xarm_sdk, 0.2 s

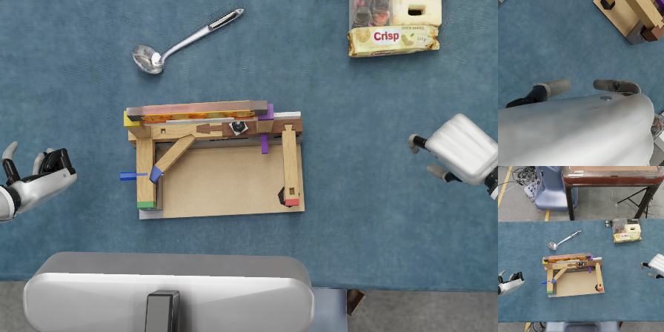R 382 -353 213, -2 28 -96, 72 67 18, 32, tips 3 97 119, -9 126 147, -17 78 93, -35 75 87, -51 83 81. L 395 343 215, 73 45 -51, -8 -69 -72, 54, tips 0 84 129, 19 130 152, 18 81 75, 34 84 74, 51 87 68. Camera 226 -42 1136, 15 0 -99, 0 -100 0
right.set_servo_cartesian([382.3, -353.3, 212.9, 169.3, -12.4, 135.1])
right.set_gripper_position(255)
right.move_thumb(3.4, 97.4, 118.6)
right.move_index(-9.4, 126.0, 147.4)
right.move_middle(-17.3, 78.4, 92.9)
right.move_ring(-34.6, 74.8, 87.4)
right.move_little(-51.3, 83.2, 81.4)
left.set_servo_cartesian([395.1, 343.1, 214.7, -125.1, -27.8, -40.3])
left.set_gripper_position(448)
left.move_thumb(0.4, 83.6, 129.2)
left.move_index(18.7, 129.8, 152.4)
left.move_middle(18.2, 80.5, 75.1)
left.move_ring(33.8, 83.6, 73.5)
left.move_little(50.9, 86.5, 68.4)

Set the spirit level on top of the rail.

right.set_servo_cartesian([382.5, -353.6, 212.8, 169.3, -12.5, 135.1])
right.set_gripper_position(293)
right.move_thumb(3.4, 97.5, 118.4)
right.move_index(-9.4, 125.5, 147.3)
right.move_middle(-17.4, 78.4, 93.1)
right.move_ring(-34.5, 74.8, 87.3)
right.move_little(-51.3, 83.2, 81.3)
left.set_servo_cartesian([394.0, 353.3, 213.7, -126.3, -28.1, -38.7])
left.set_gripper_position(503)
left.move_index(18.7, 129.6, 152.3)
left.move_middle(18.3, 80.4, 75.2)
left.move_ring(33.8, 83.6, 73.4)
left.move_little(50.8, 86.6, 68.2)
